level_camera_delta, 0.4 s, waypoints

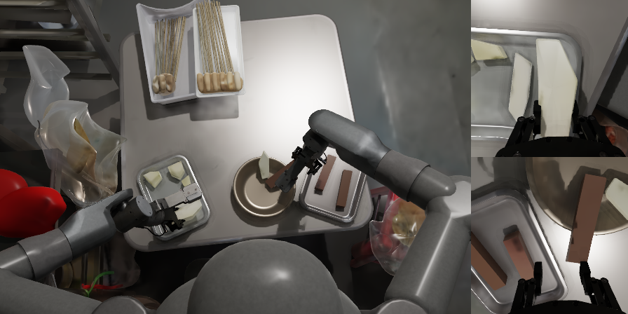R 183 1226 359, -5 100 -3, -76 -1 65, 42. L -188 1252 214, 30 94 15, 47 -1 -88, 30. Camera 1347, -1 95 30, 100 1 0

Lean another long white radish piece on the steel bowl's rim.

R581548504518468487501 L625462534482490531493
